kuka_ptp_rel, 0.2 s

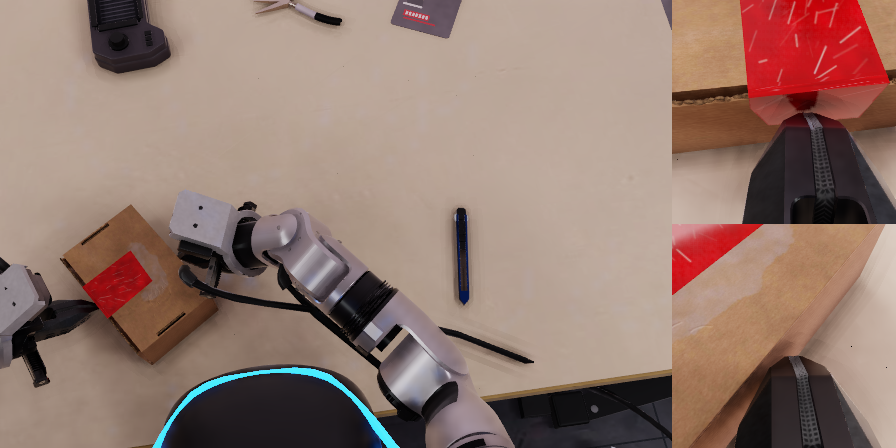R joints -64 -5 31 30 9 39 41, 340 116 40, 21 78 -58, 96 -27 -1, 0. L joints -24 62 -6 25 -28 2 -73, 285 225 46, 36 -74 -58, -90 -45 2, 0. Camera 31 -32 791, 40 -3 -92, -11 -99 -1

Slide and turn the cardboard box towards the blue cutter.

R: PTP_REL {A1 3.57, A2 -2.50, A3 -0.41, A4 -8.33, A5 0.33, A6 3.92, A7 -0.62}
L: PTP_REL {A1 -1.47, A2 0.29, A3 -1.28, A4 -1.61, A5 0.36, A6 1.54, A7 0.00}
